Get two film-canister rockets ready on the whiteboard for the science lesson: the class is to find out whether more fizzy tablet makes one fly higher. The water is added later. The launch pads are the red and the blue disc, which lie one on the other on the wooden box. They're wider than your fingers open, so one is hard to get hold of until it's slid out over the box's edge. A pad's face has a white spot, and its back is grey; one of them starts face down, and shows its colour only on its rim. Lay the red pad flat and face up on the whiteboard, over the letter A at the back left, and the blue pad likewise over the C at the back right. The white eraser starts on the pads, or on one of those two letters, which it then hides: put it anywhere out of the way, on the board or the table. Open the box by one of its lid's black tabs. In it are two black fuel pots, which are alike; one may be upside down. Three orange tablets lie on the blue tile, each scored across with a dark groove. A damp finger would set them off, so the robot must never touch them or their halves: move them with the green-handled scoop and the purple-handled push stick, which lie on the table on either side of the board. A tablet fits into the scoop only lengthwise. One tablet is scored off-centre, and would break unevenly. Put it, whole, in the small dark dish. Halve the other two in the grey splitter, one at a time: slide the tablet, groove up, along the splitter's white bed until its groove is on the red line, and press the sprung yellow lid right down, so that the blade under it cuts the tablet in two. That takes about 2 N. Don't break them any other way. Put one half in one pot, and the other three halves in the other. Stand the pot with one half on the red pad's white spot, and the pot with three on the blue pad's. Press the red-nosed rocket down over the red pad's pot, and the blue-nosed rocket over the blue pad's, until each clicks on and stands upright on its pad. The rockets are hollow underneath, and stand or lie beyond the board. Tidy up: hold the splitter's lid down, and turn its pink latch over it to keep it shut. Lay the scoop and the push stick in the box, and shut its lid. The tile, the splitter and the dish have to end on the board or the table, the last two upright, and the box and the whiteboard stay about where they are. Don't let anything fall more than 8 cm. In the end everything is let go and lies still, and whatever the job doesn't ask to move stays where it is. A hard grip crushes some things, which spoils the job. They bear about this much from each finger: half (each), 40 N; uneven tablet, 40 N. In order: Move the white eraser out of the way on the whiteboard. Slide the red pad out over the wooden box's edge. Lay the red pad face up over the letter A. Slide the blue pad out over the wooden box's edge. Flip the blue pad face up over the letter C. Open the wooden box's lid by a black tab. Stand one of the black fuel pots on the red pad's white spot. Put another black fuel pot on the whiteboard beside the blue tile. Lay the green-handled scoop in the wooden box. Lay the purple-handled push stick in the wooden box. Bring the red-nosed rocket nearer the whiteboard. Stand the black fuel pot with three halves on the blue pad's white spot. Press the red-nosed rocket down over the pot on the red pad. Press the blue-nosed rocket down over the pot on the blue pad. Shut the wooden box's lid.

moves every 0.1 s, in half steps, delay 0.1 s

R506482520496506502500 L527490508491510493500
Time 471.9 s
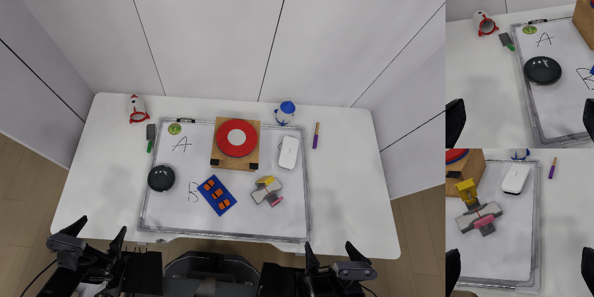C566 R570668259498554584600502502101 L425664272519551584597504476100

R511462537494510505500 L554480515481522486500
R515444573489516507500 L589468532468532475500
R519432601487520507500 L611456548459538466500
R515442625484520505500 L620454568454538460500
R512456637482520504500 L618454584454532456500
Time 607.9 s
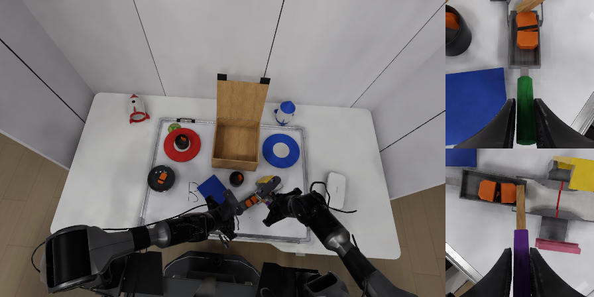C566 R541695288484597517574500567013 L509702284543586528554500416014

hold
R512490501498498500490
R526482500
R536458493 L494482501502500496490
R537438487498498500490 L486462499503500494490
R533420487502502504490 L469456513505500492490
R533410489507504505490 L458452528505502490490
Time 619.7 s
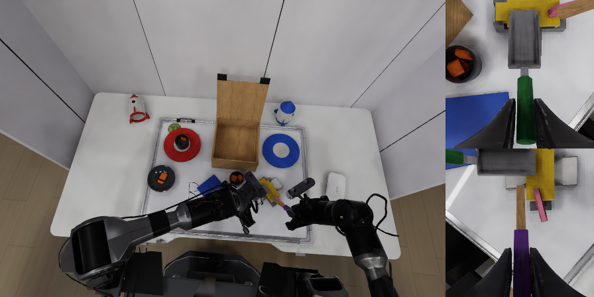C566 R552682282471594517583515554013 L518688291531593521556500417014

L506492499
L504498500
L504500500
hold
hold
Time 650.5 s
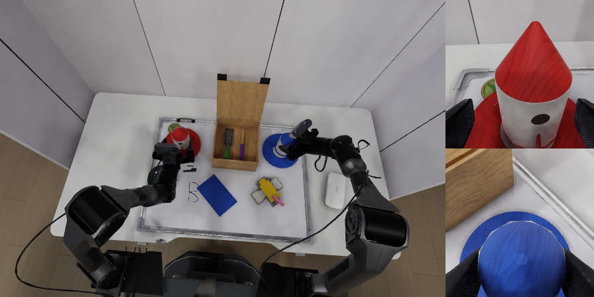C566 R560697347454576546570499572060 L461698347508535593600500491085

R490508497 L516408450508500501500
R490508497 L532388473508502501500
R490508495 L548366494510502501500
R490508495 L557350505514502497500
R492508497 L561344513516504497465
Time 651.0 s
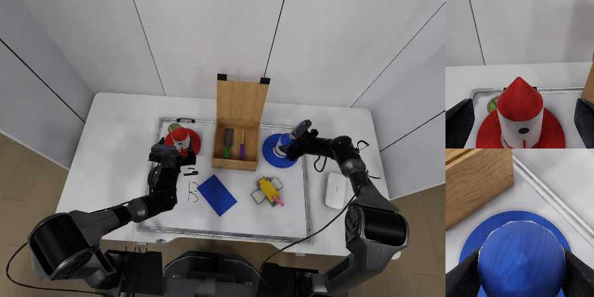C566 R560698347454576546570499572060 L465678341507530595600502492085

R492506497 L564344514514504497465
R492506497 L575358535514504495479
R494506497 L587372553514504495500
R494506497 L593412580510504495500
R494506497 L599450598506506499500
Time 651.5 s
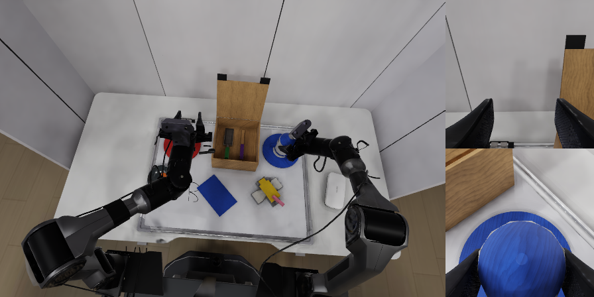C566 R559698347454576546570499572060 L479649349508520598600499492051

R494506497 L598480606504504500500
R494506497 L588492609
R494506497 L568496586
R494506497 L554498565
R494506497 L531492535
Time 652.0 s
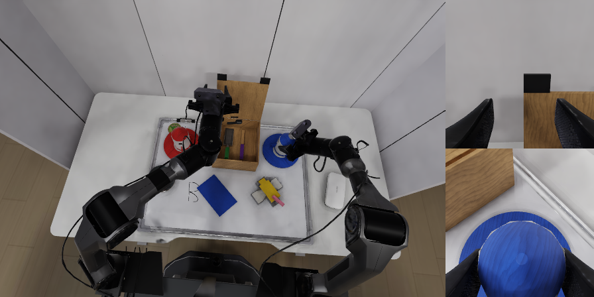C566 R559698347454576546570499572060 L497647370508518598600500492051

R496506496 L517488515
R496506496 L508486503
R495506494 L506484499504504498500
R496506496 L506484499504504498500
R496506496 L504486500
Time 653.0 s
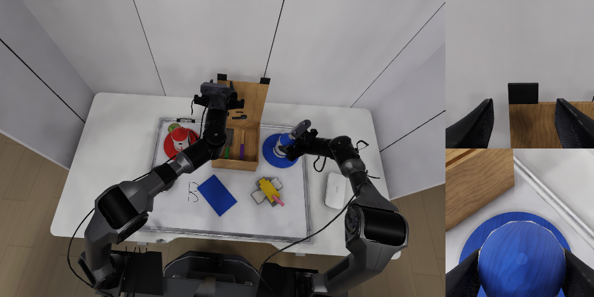C566 R559698347454576546569499572060 L500647373510518598600500490051

R496506496 L498496498
R496506496
R496506496
R496506496
R496506496 L500504500
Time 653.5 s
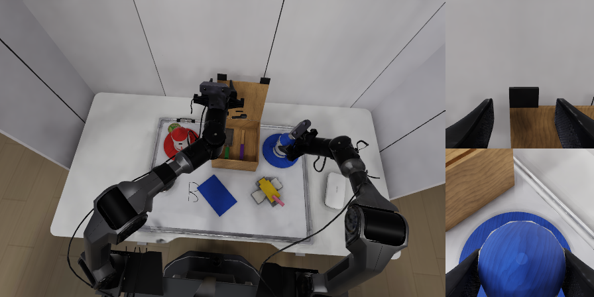C566 R559698347454576546569499572060 L500646373510517598600500490051

R496506496
R496506496
R496506496
R498508496
R498512498
R498512498
R498512498
R498512498
R500512496
R500512496
R500512496
R500512498
R500512496
R500512496
R500512496
R500518498
R500524498
R502528498
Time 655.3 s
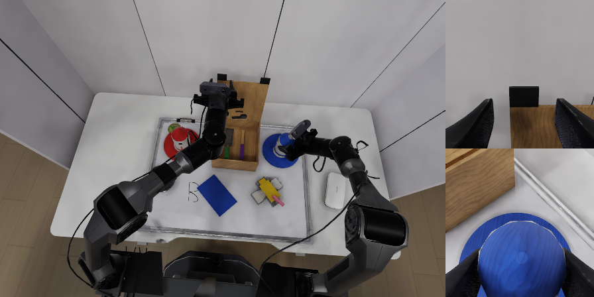C566 R559698347453575546569498572060 L500646373510517598600500490051

R502534498
R502532498
R504532496
R504532496
R506530495
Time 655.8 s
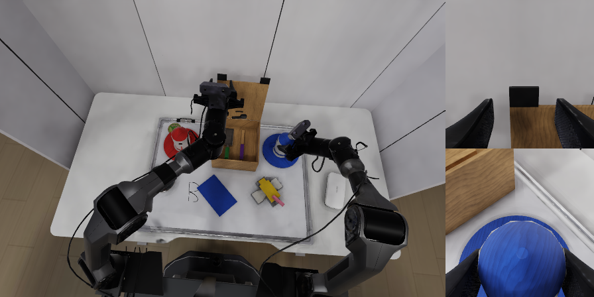C566 R559698348452574547569498572060 L500646373510517598600500490051

R506532495494500499490
R506530495494500499490
R506530495494500499490
R505532493494498499490
R505530493494498497490
R505530493494498497490
R503522494 L504502520
R503512494496498496490 L505504538
R503504494498498496490 L506504544
R501496494 L504508540
R501498494500498496527 L504506528
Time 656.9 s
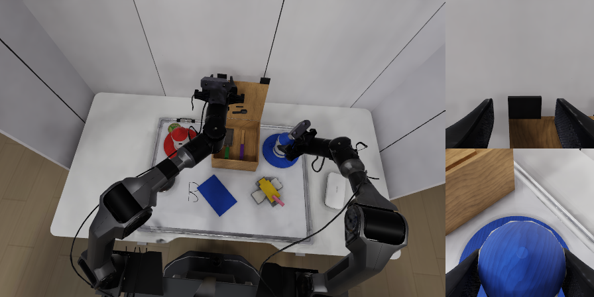C566 R558698348452574548569499572060 L500647378509517598600500491051

R504498496500498496527 L506504522
R506498497500500496517 L505502514
R510492501 L503500508
R519476492500500498500 L502498504502500498487
R526458482 L502498502502500498486
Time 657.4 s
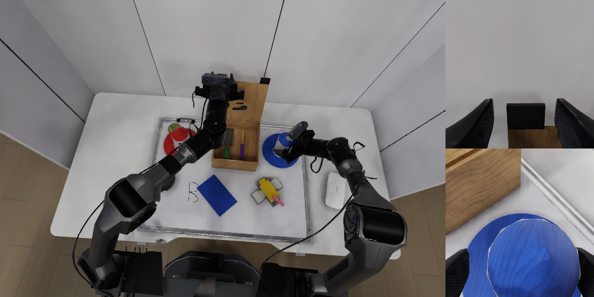C566 R557699346453575545568499573086 L500648381509518598600500491047

R532438473 L502498502502500498481
R539422466 L502498502500500498487
R551414465 L502498502500500498494
R561412464504502498500 L502500502500500500495
R581408463508506495500 L499498484500500500495
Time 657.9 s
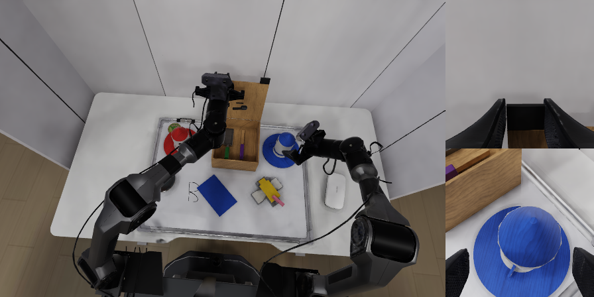C566 R563689341453576545568499573086 L500648381509517598600500491030

R597406461511510493500 L497496468498500500495
R599410459511512491500 L493496446496498500505
R593414458511512489500 L488496431494498501500
R573430463509508491500 L488502415494498501500
R556442471507508491500 L488508407494496501500
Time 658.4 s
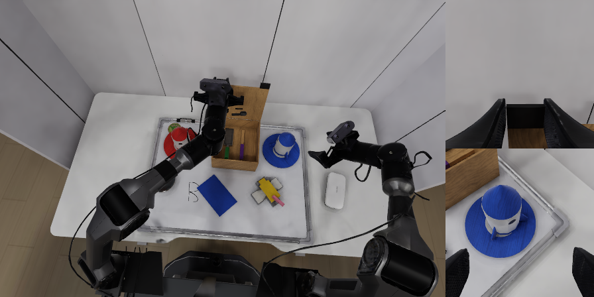C566 R581673334459575553573492568086 L500647374510519598599499490030

R534462481505504493500 L487516403494496501500
R519474490504502496500 L487522403494496501500
R512480495 L488532405494498501500
R510482495 L488538407494498501500
R510482495 L488546413494498499500
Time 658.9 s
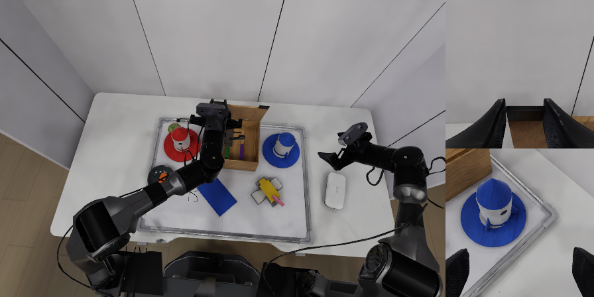C566 R585670331462575555574490566086 L498650355510522597600499490030

R510482495 L488552415494496499500
R508484497 L489560421492498499500
R506490497 L489566423492498499500
R502496500 L492572428492498499500
L492578434494498499500
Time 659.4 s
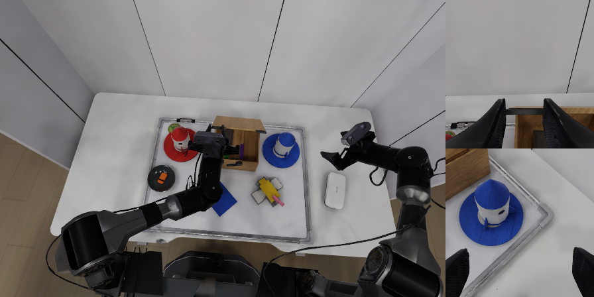C566 R586667331463574556574488566086 L496660340509526596600499490030

L493586440494498499500
L493590446492500499500
L496594454492498499500
L497600462492498499500
L498596472492500499500
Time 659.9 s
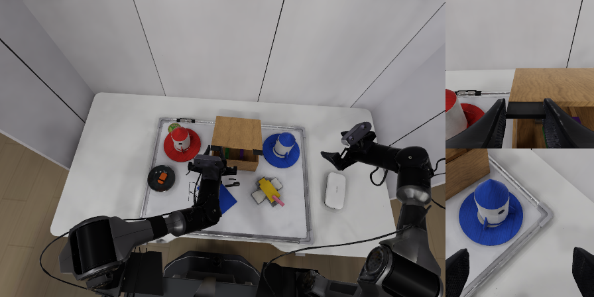C566 R587667331463574556574488566086 L495675330509529595600499491030

L500592480492502501500
L499580490493502507500
L499570494495502508500
L500548496497502510500
L500530498499504508500
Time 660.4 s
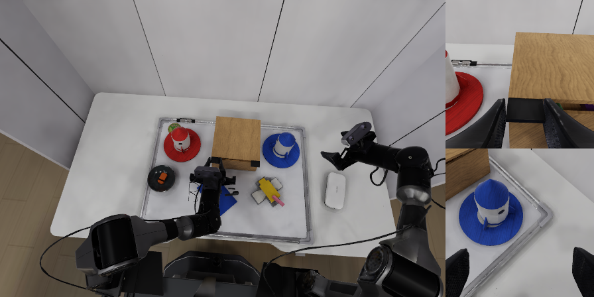C566 R587667331463574556574488566086 L495689326509533594600495492030

L500516498499504508500
L498510500501504508500
L498508500501504508500
L498510498499502508500
L498508498499502508500
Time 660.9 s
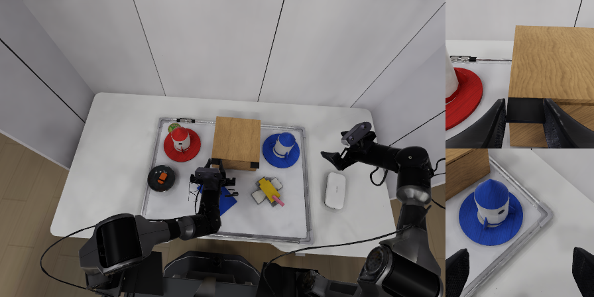C566 R587667331463574556574488566086 L495691326509533594600496492030

L500506500501502506500
L498504500
hold
hold
hold
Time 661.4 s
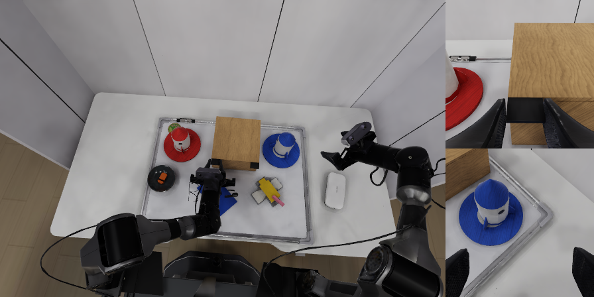C566 R587667331463574556574488566086 L495692326509534594600498491030

L500500500500500502526
L500500500500500500526
L495484484500498498515
L489468471500496496500
L484446455
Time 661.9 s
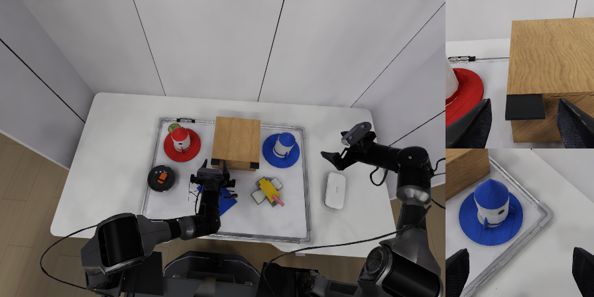C566 R587667331463574556574488566086 L495693325510535593599502489054

L485428445500498496500
L469412441502502496500
L455402440504508496500
L439406443506510495500
L433412446505512493500
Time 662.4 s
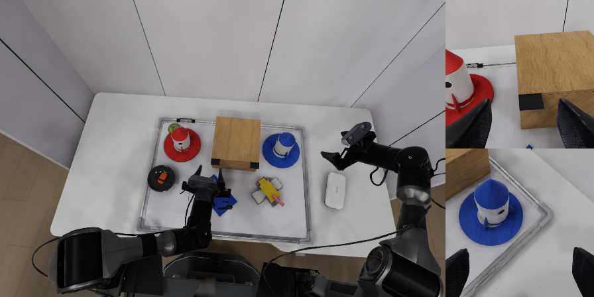C566 R587667331463574556574488566086 L491678314515535593598503483054

L440430457503508492500
L451446468503504492500
L470468483501500492500
L483482489501498494500
L490488495499496494500
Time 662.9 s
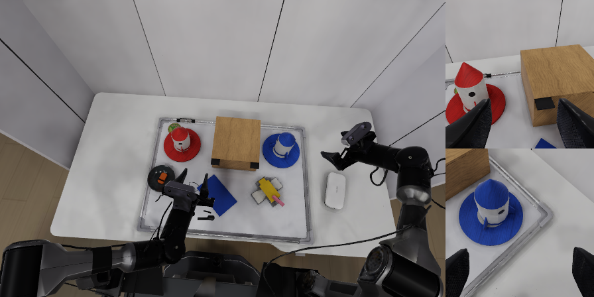C566 R587667331463574556574488566086 L482667307522532592597502476054

L492490497499496494500
L492490497499496494500
L494490499499496494500
L494492499499496494500
L496496498
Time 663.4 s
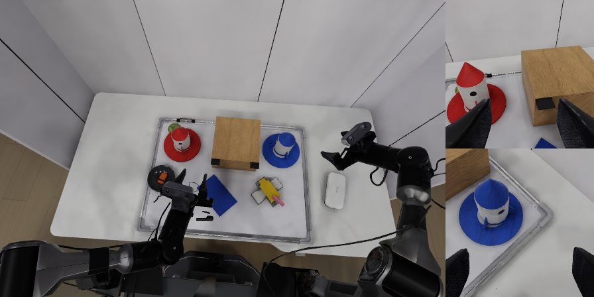C566 R587667331463574556574488566086 L481667307522532592597500476054

hold
hold
hold
hold
hold
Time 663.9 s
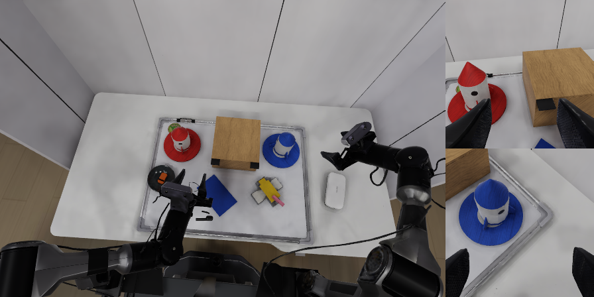C566 R587667331463574556574488566086 L481666307522532592597499477054

hold
hold
hold
hold
hold
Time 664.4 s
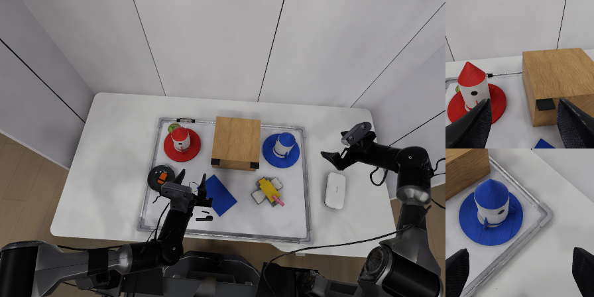C566 R587667331463574556574488566086 L481666307522532592597499477054

hold
hold
hold
hold
hold
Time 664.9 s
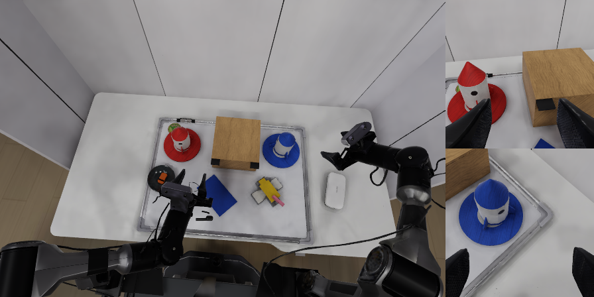C566 R587667331463574556574488566086 L481666307522532592597499477054

done
